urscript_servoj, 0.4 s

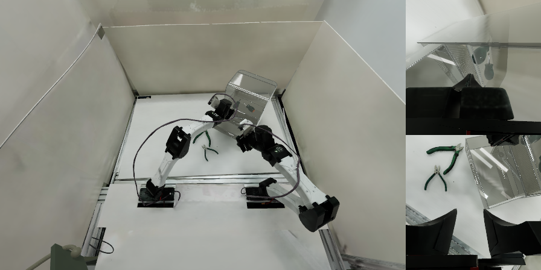R joints 24 50 45 -32 -7 -13, 245 -179 191, 68 44 -58, 61 -78 12, 55. L joints -45 138 121 -14 -16 -81, 494 -154 150, 79 -37 -50, 28 -50 82, 0. Camera -182 20 954, 52 2 -85, 0 -100 -2
servoj([0.4179, 0.8698, 0.7910, -0.5521, -0.1274, -0.2336]) # right
rq_move(95) # right
servoj([-0.7800, 2.4113, 2.1054, -0.2463, -0.2819, -1.4089]) # left
rq_move(255) # left

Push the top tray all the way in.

rq_move(91) # right
servoj([-0.7679, 2.4326, 2.1159, -0.2441, -0.2630, -1.3833]) # left
